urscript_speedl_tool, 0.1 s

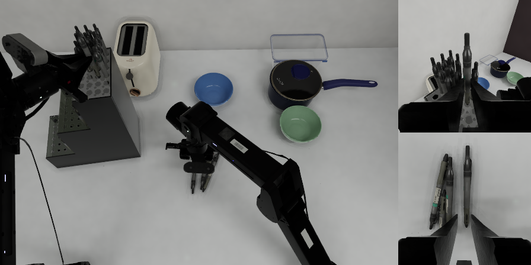R -20 869 346, -3 100 -1, -100 -3 7, 21. L -237 496 414, 61 24 76, 78 -1 -62, 9. Camera 902, -1 90 44, 100 1 0

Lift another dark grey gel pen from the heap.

speedl(in_tool([0.007, -0.007, 0.090, 0.03, 0.02, -0.01]), a=5) # right
rq_move(192) # right
speedl(in_tool([-0.029, 0.010, 0.012, 0.00, 0.00, 0.00]), a=5) # left
rq_move(255) # left
